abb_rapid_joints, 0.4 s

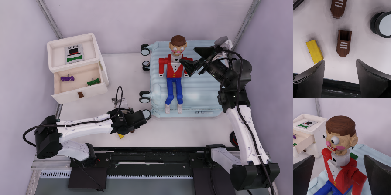R joints 4 58 62 10 -38 9, 314 -173 451, 71 68 20, 69 -72 0, 84. L joints -66 78 51 -54 -36 -80, 163 112 107, 60 11 -79, 27 -96 7, 51. Camera -198 -24 971, 52 4 -85, 1 -100 -4
T_ROB_R: MoveAbsJ [4.4,58.0,61.9,10.1,-38.1,8.6], vmax, fine, tool0;
T_ROB_R: g_MoveTo 84.3;
T_ROB_L: MoveAbsJ [-66.2,77.9,51.2,-53.6,-36.1,-79.9], vmax, fine, tool0;
T_ROB_L: g_MoveTo 51.3;

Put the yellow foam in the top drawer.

T_ROB_R: g_MoveTo 85.2;
T_ROB_L: MoveAbsJ [-64.1,78.2,44.5,-59.6,-29.3,-94.5], vmax, fine, tool0;
T_ROB_L: g_MoveTo 49.9;
